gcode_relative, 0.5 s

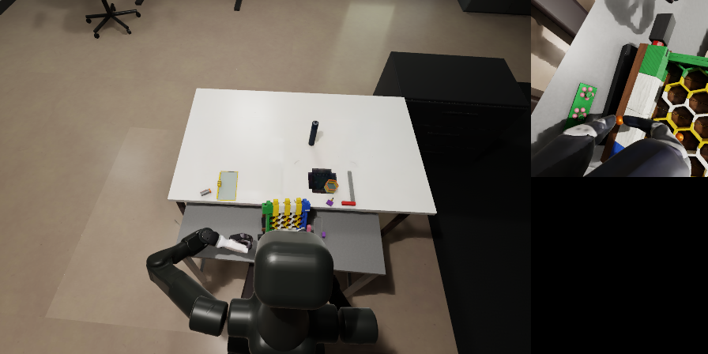R 359 -44 28, 28 36 -89, 80 42 42, 7, tips -10 92 170, -10 123 183, -17 88 124, -37 96 123, -56 103 119. L 370 131 11, 70 -69 -19, -69 -58 -42, 0, tips -10 107 161, -12 139 166, 6 108 114, 22 106 114, 43 109 112. Camera -90 49 1281, 53 3 -85, 6 -100 1

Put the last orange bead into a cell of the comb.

T1 G91 G1 X42.8 Y-10.8 Z36.6 A10.3 B-13.7 C-9.1 S0.0
T2 G91 G1 X0.0 Y0.0 Z0.0 A0.0 B0.0 C0.0 S0.0
